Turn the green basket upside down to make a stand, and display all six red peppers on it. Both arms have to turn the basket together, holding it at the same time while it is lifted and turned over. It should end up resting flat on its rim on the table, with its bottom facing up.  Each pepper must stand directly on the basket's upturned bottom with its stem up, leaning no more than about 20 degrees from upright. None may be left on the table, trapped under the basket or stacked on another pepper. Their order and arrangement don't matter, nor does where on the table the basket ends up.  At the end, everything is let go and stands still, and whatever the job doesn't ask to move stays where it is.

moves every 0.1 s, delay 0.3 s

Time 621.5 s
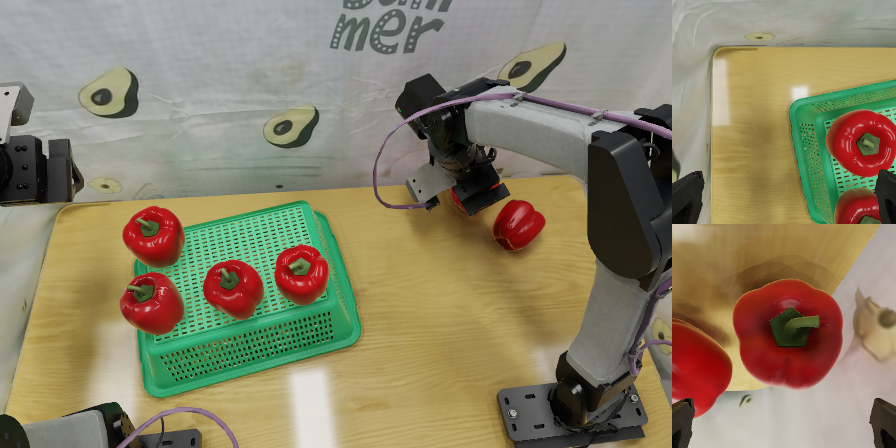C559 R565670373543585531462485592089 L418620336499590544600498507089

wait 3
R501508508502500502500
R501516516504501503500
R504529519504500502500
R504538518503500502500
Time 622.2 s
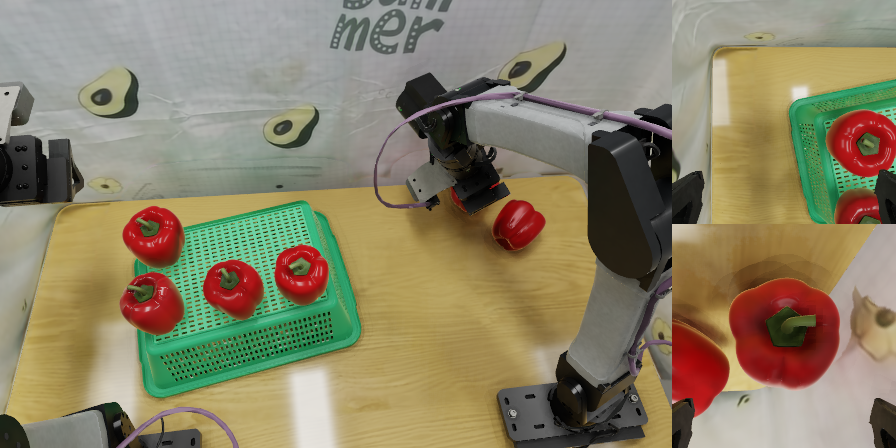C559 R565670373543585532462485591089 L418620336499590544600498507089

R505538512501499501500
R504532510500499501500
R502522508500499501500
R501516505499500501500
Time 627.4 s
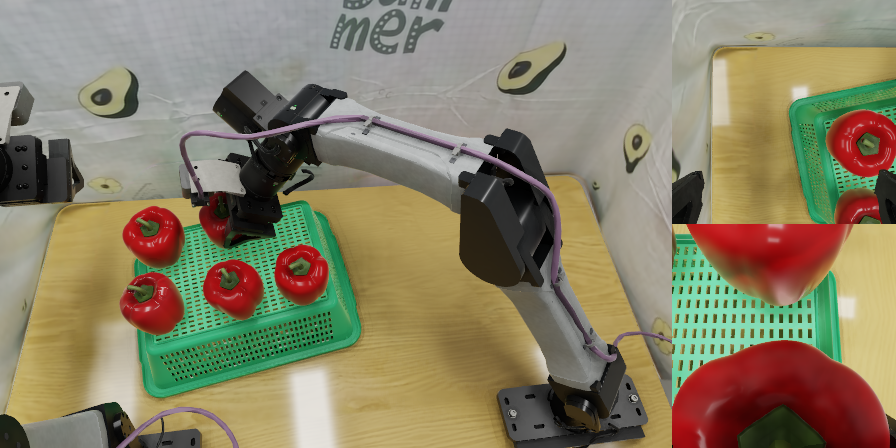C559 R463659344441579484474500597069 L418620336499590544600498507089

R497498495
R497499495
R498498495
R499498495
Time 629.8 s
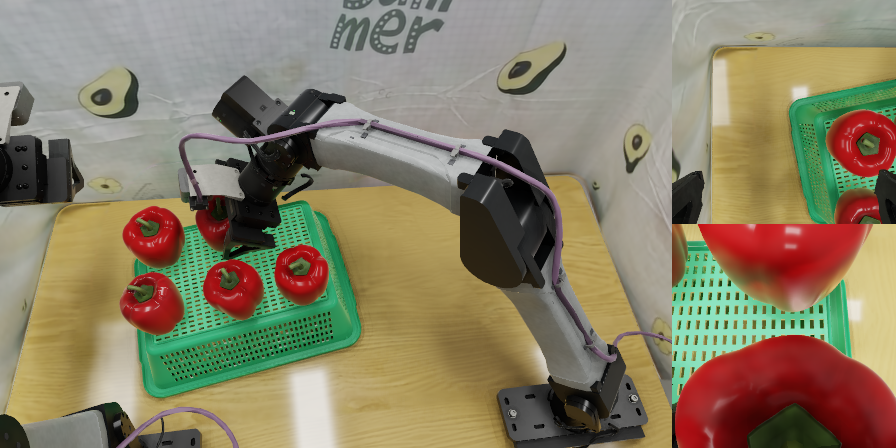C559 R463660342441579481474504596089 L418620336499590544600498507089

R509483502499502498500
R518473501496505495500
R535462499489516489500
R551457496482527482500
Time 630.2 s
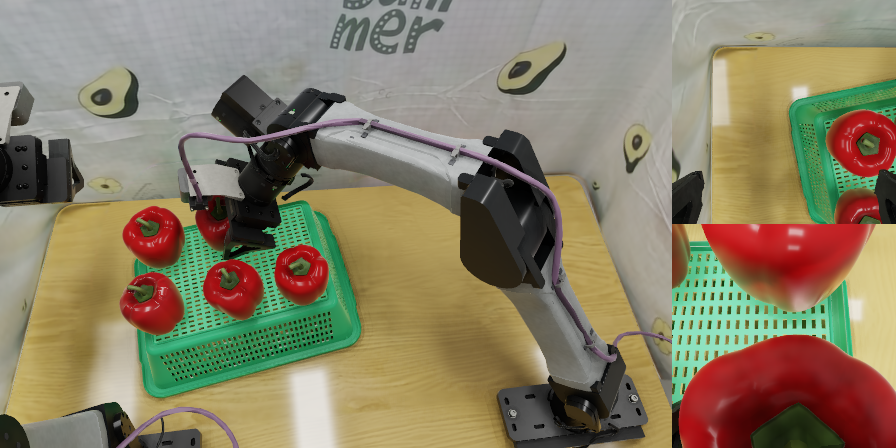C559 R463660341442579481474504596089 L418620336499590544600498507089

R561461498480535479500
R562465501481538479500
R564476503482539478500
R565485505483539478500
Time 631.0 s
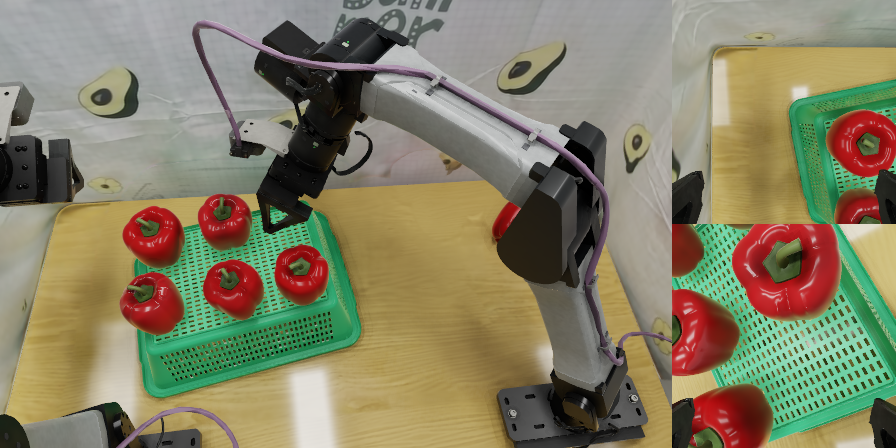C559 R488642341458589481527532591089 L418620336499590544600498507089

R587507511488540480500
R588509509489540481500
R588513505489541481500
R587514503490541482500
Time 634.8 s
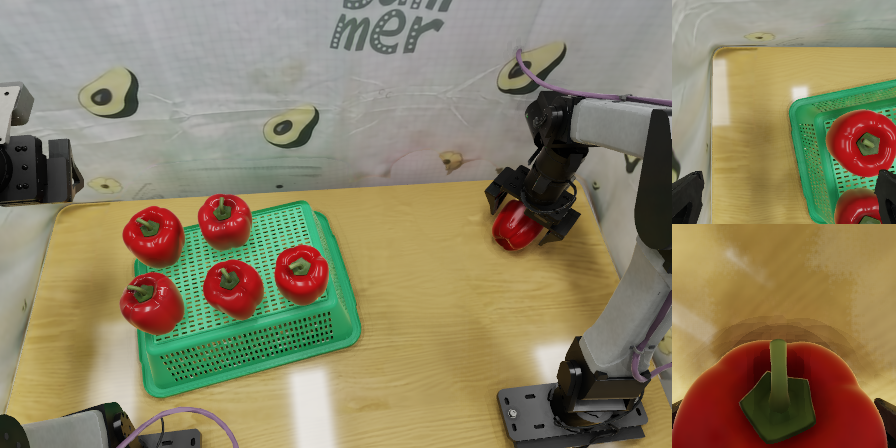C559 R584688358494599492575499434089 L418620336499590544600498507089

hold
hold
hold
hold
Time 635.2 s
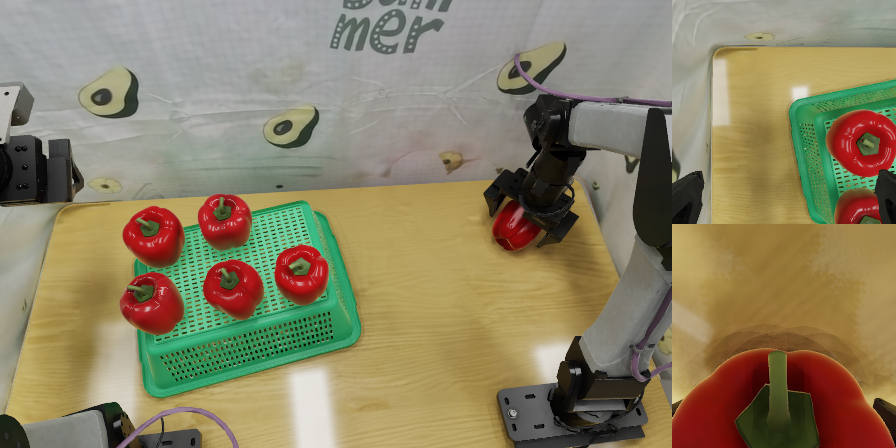C559 R584689359494600492575500433089 L418620336499590544600498507089

R500501500500500500495
R500501500500500500495
R500501500500500500493
R500501500500500500493
R499490499500499501493
R497479499500498502493
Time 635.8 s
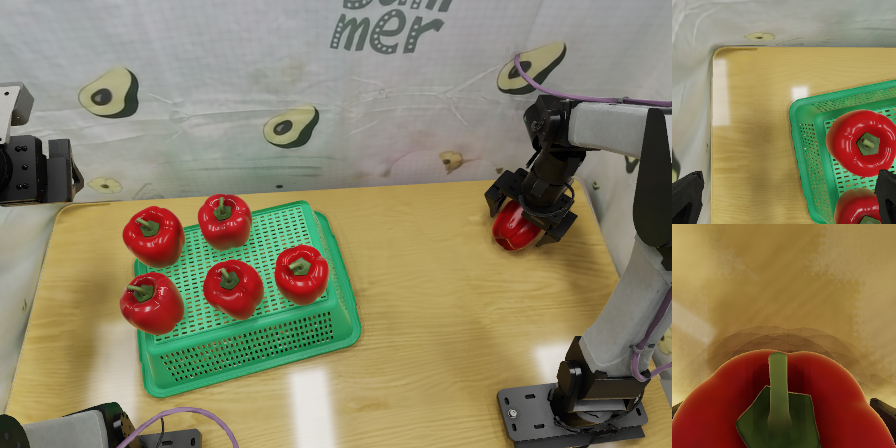C559 R584689359494600492575500433084 L418620336499590544600498507089

R478464500506488509493
R458450503514477517493
R440449507523467522493
R430456507527461525493
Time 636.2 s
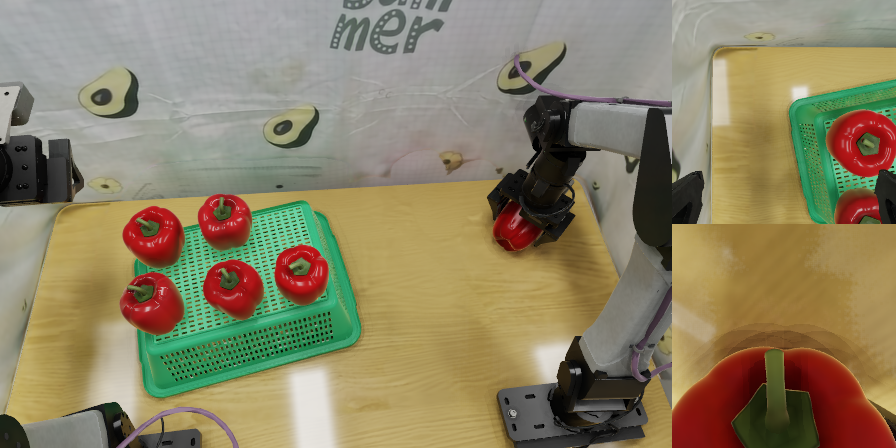C559 R584688358494599491575499434074 L418620336499590544600498507089

R429469502526459525493
R431475502526459524493
R430472506528460523495
R429466509530460523506
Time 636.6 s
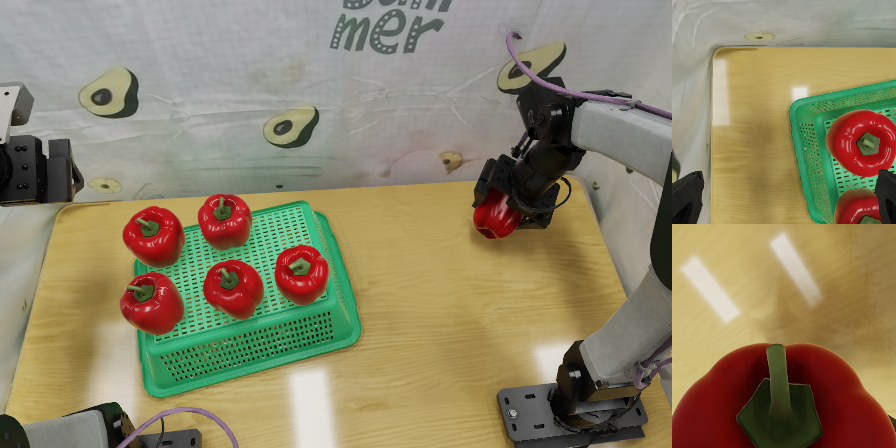C559 R569676358477597505588523459070 L418620336499590544600498507089

R426461510531460523500
R426459509532460523500
R425457506532460523500
R424455505533460524500
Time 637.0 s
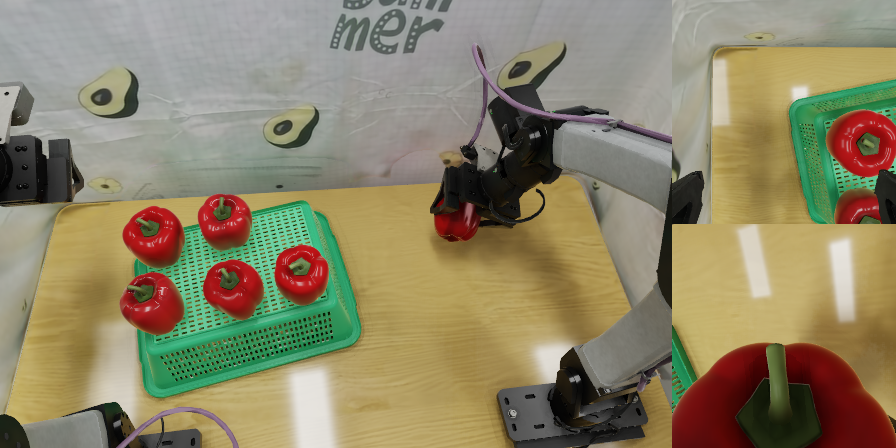C559 R550673356455589509589545499069 L418620336499590544600498507089

R424452504533460524500
R423450504534460525500
R424449503535461526500
R427449500536461527500
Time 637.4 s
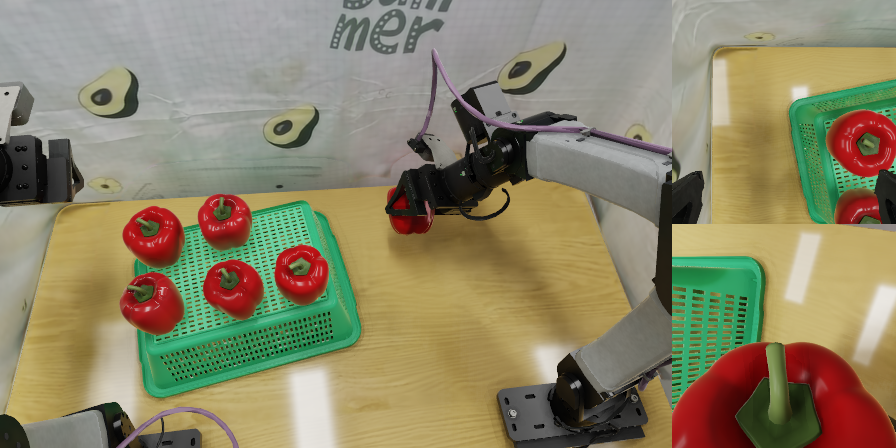C559 R529666354437577508573555541069 L418620336499590544600498507089

R432450497537462528500
R435450495538462528500
R441452494539463529500
R445454493540464530500
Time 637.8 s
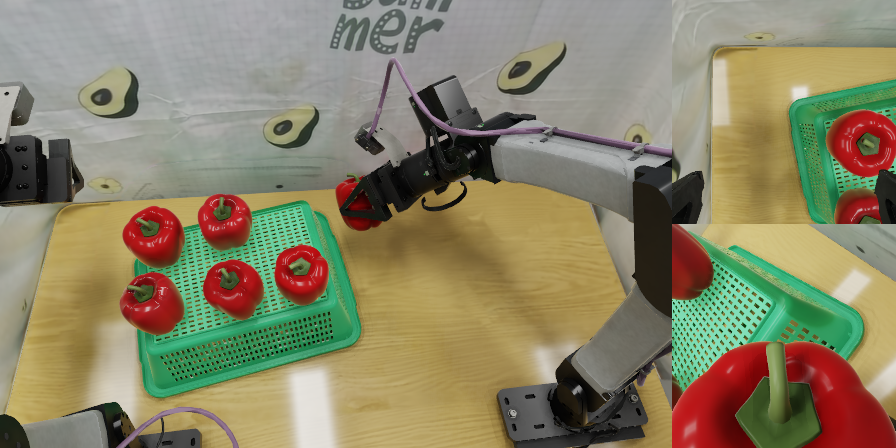C559 R509659353422562499541552575069 L418620336499590544600498507089

R453460494539468529500
R459465495537471528500
R466477495533476525500
R471487496529479523500
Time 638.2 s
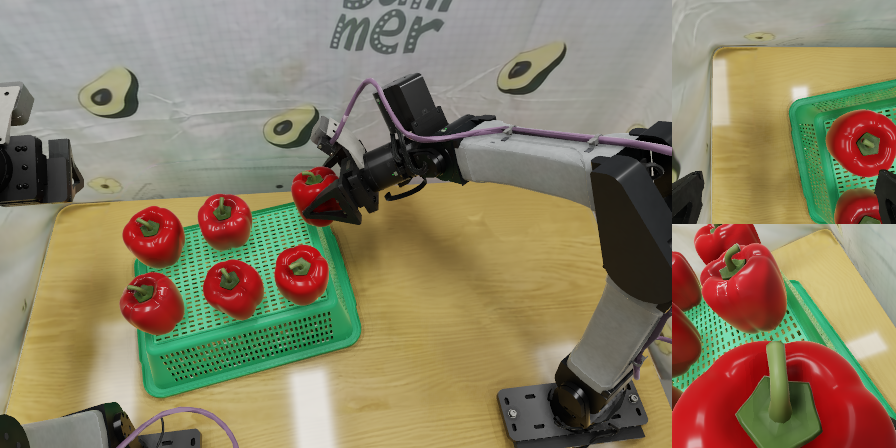C559 R493653351412546488504533594069 L418620336499590544600498507089

R480498496520485517500
R487505495513490512500
R493504494507493508500
R496502492505494506500
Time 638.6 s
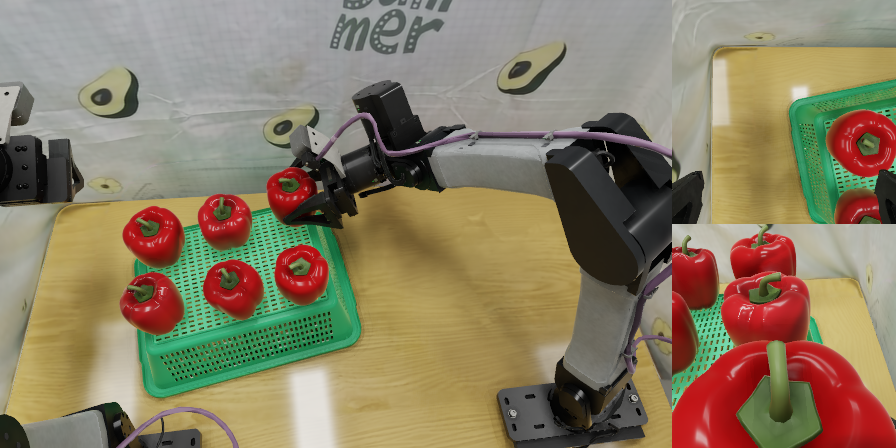C559 R485654350408534480482509598069 L418620336499590544600498507089

R496498492504494505500
R496497492503495504500
R496497493502495504500
R496497493502495503500
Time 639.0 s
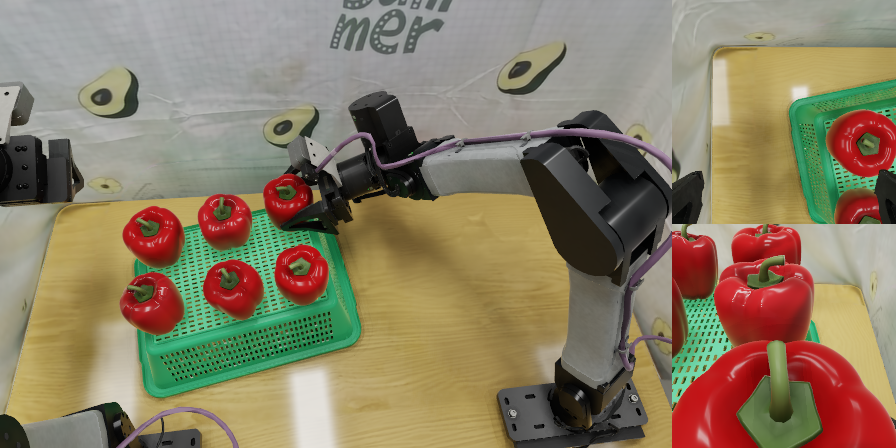C559 R483657350408532479479504598069 L418620336499590544600498507089

R496497493502495503500
R497497493502495503500
R497497493502496503500
R497497494501497502500
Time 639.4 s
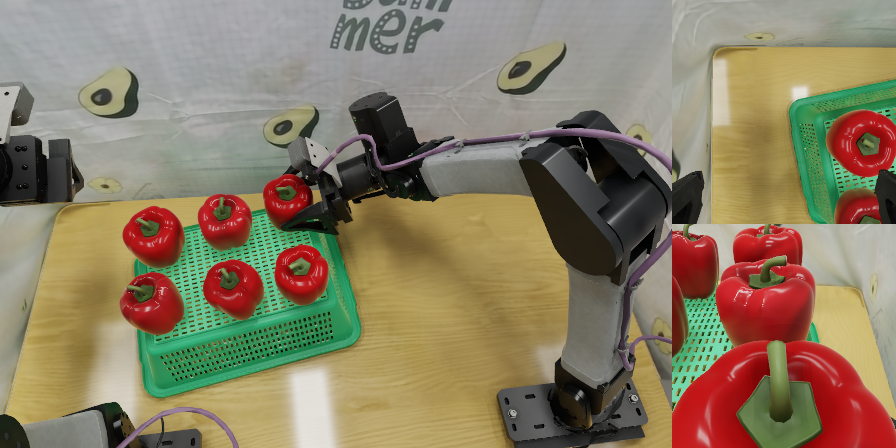C559 R483657350407531478478503598069 L418620336499590544600498507089

R498497496
R500498499
hold
R501499502
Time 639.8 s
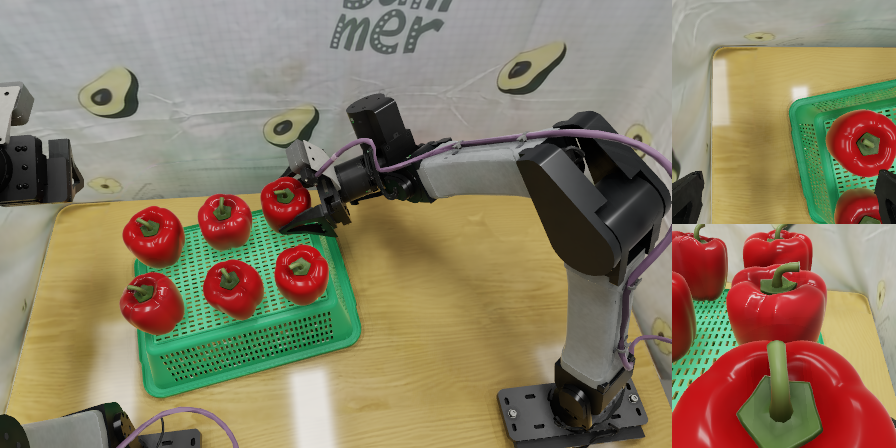C559 R482657349408530476475501597069 L418620336499590544600498507089

R501499502
R501499502
R501499502
R501499502
hold
R500499501500500500521
R500499500500500500521
R499498499500500500513
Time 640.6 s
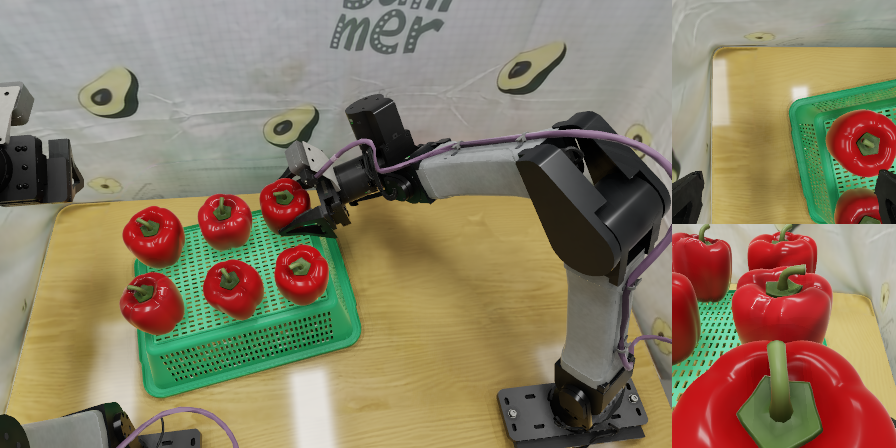C559 R482657348408529475474501597069 L418620336499590544600498507089

hold
R501497499
R504495500
R511491500498500498500
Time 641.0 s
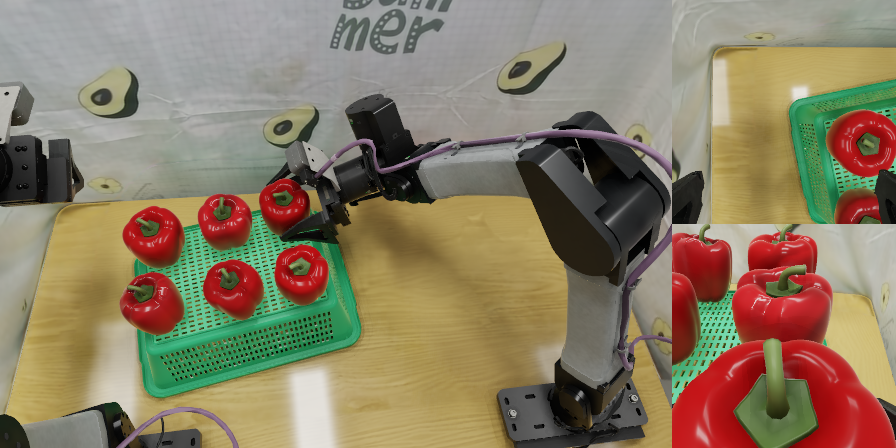C559 R482657348408529475474501597089 L418620336499590544600498507089

R518486498496499497500
R529474500491504493500
R537460502489508490500
R538456515489517489500
R536463529491526487500
R539479545493533486500
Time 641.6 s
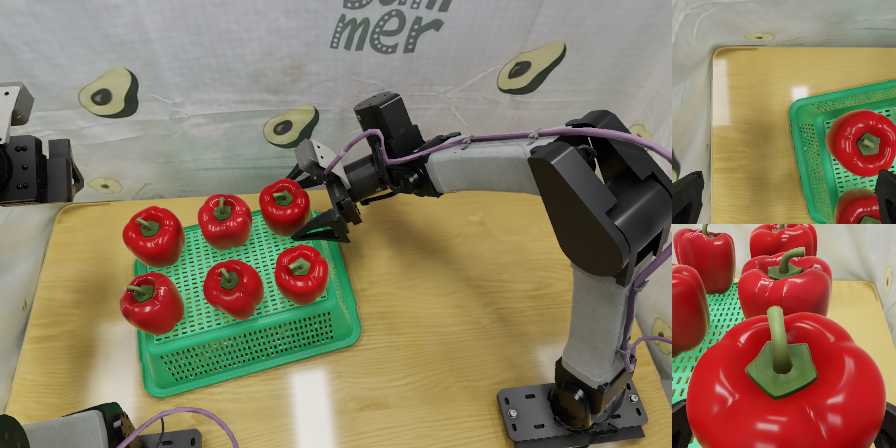C559 R488656348409533474476509597089 L418620336499590544600498507089

R544490556495537486500
R545495557498536485500
R544494553499533484500
R533484541502523489500
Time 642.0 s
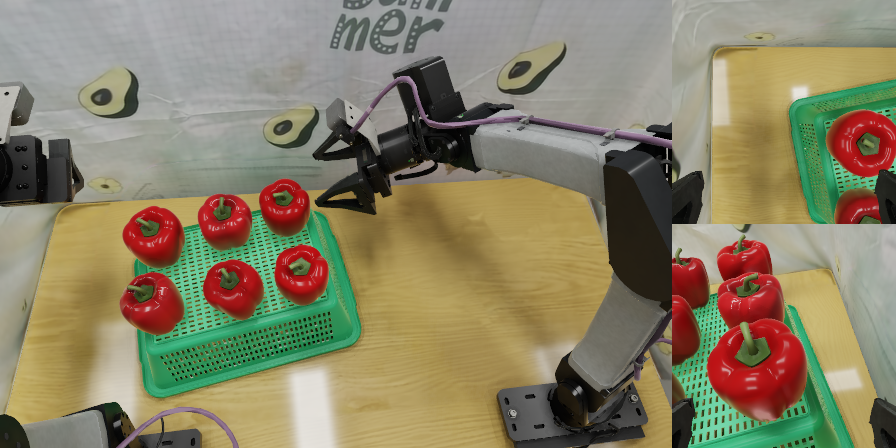C559 R499646358409541493499516599089 L418620336499590544600498507089

R526475533503514495500
R516477519503507498500
R510482511502504499500
R504489503501502499500
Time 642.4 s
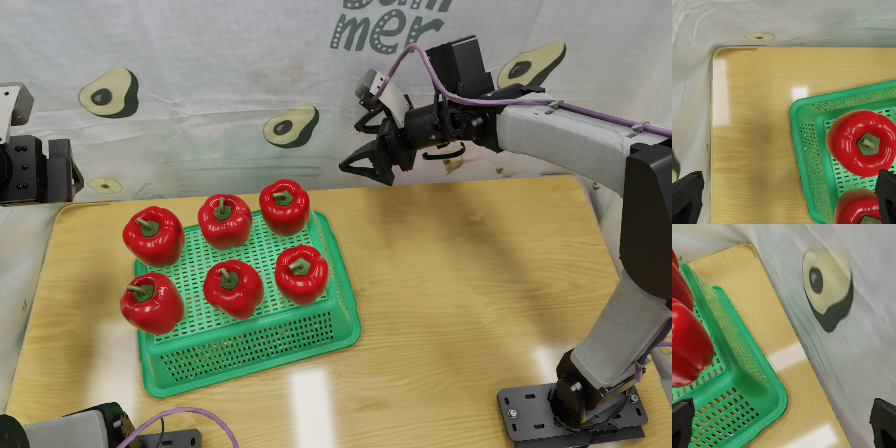C559 R511647373416552516528516595089 L418620336499590544600498507089

R502490502
R501489503503502499500
R501489503503502499500
R501489503503502499500
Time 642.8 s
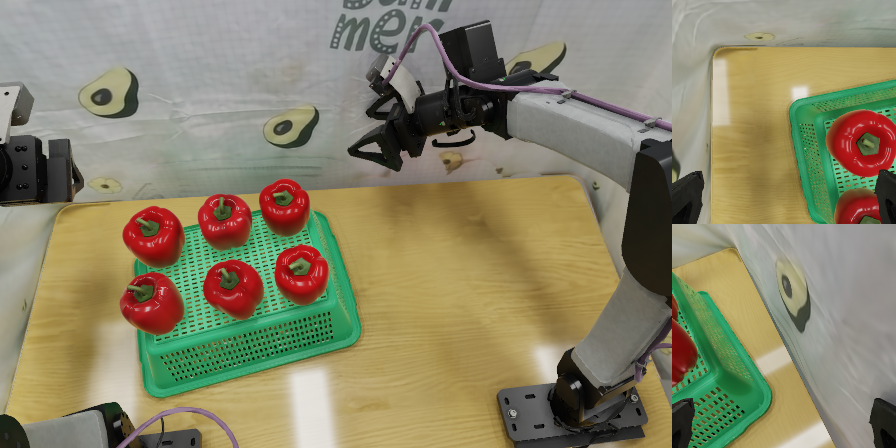C559 R514645376417553520532516593089 L418620336499590544600498507089

R500490502
R500491500
R499494499
R499497499
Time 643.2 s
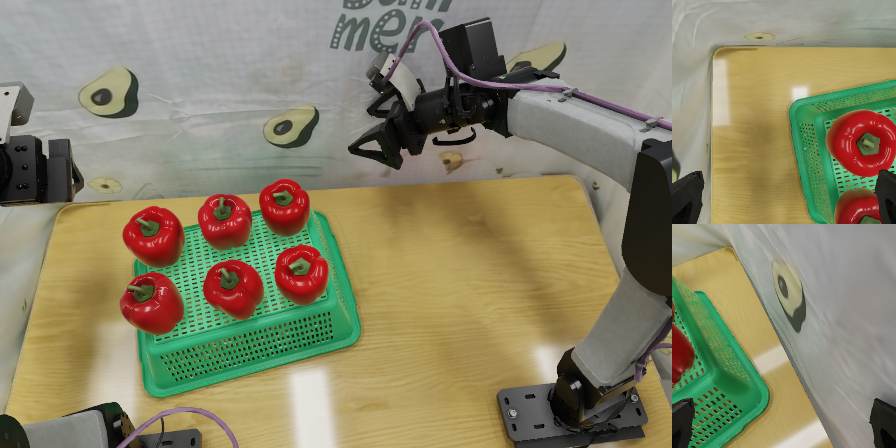C559 R514644377418554521534515593089 L418620336499590544600498507089

hold
hold
hold
hold
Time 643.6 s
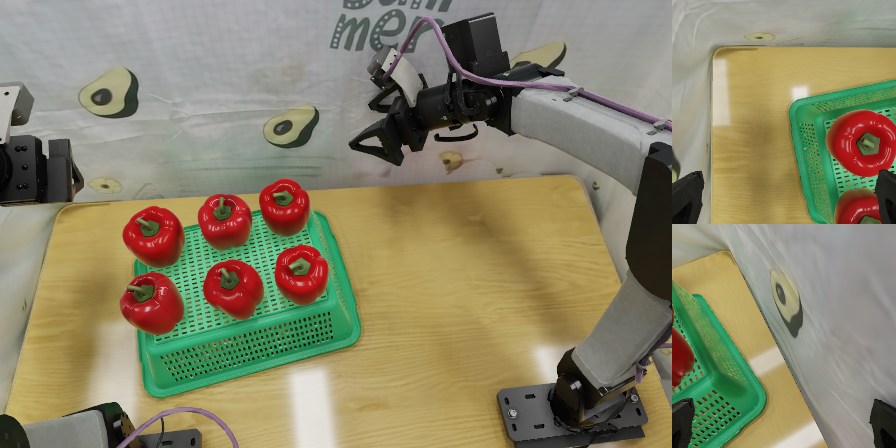C559 R514642377418553523534513593089 L418620336499590544600498507089

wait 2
R506499491499499500500
R512497482
R520494471
R527494463498498500500
R526495468498499500500
R524498474
R515505483497499500500
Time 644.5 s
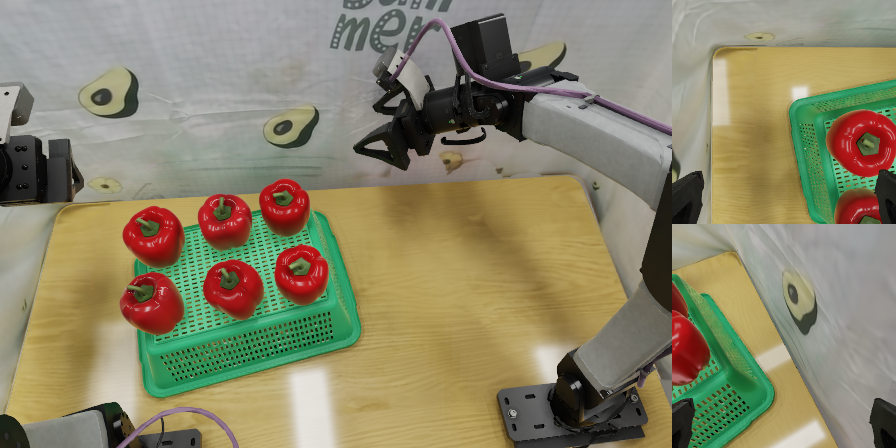C559 R517639372418553523534512593089 L418620336499590544600498507089

R509511488496498500500
R504514492496498500500
R503514494496499500500
R503513495496499500500
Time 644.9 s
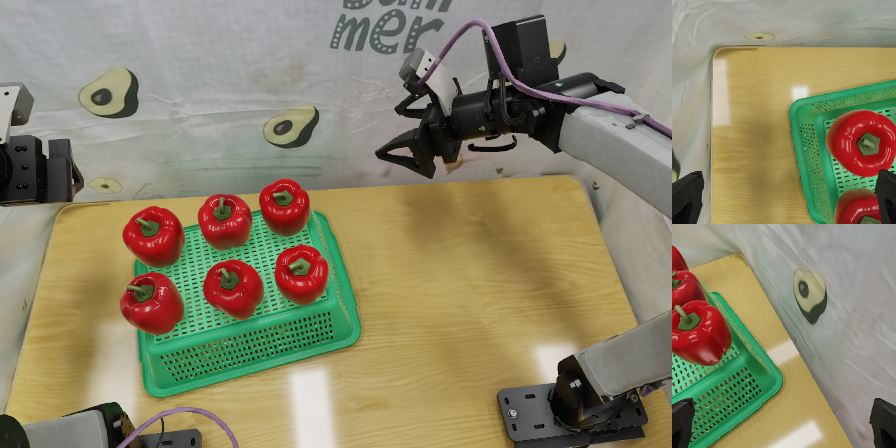C559 R523633366418552525535510593089 L418620336499590544600498507089

R503511495497499500500
R503508497
R502505498
R500502499
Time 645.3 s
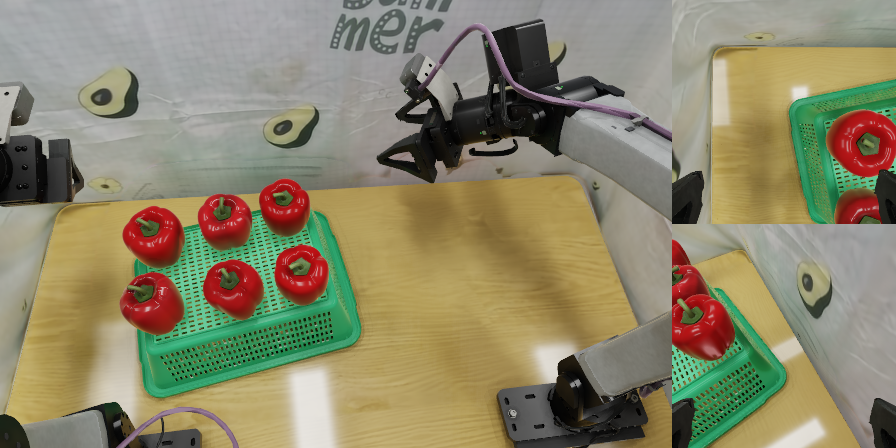C559 R524635365418553523534512593089 L418620336499590544600498507089

hold
hold
hold
hold
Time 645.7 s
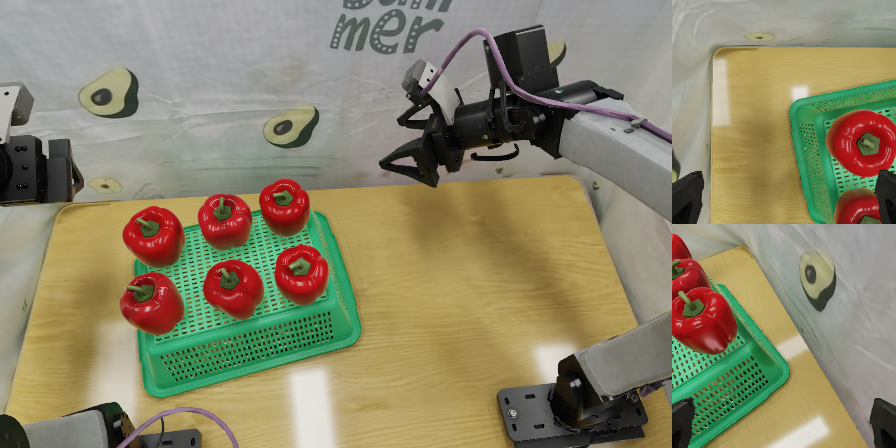C559 R524637364418553522534513593089 L418620336499590544600498507089

hold
hold
hold
hold
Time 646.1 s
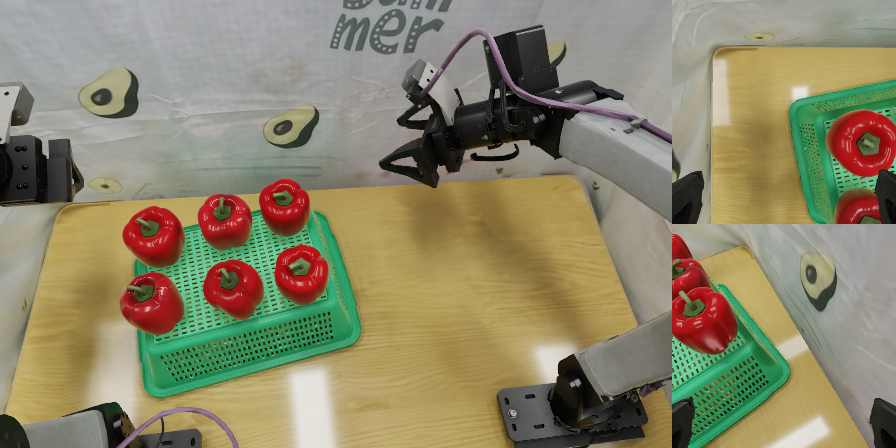C559 R524637364418553522534513593089 L418620336499590544600498507089

hold
hold
hold
hold
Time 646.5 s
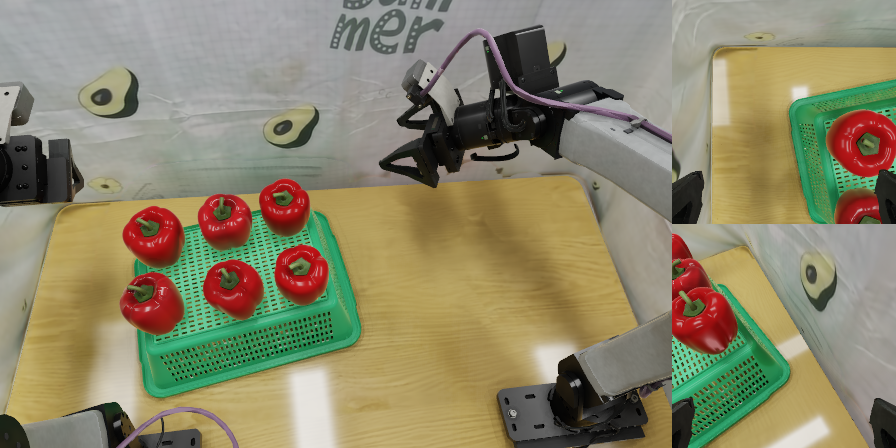C559 R524637364418553522534513593089 L418620336499590544600498507089

hold
hold
hold
hold
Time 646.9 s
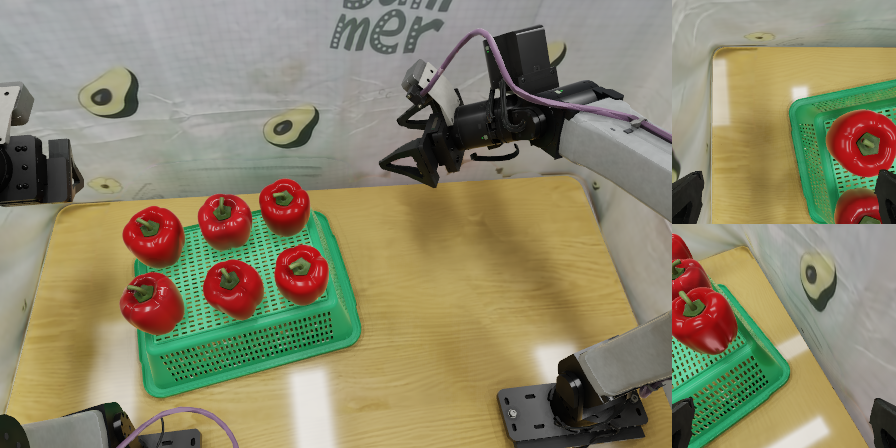C559 R524637364418553522534513593089 L418620336499590544600498507089

done
